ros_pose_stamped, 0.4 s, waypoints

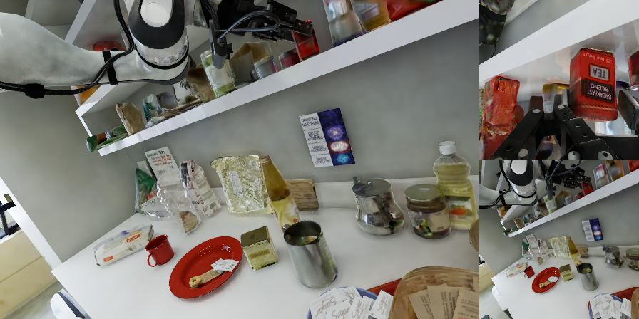R 802 -391 539, 61 -54 -58, 66 75 0, 51. Camera 283 -613 477, 67 70 -25, 60 -71 -37
pose: {position: {x: 0.8017, y: -0.3906, z: 0.5391}, orientation: {x: 0.315, y: 0.830, z: -0.163, w: 0.430}}
gripper: {position: 0.0512}

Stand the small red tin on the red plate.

pose: {position: {x: 0.7988, y: -0.3916, z: 0.5400}, orientation: {x: 0.316, y: 0.830, z: -0.163, w: 0.430}}
gripper: {position: 0.0000}
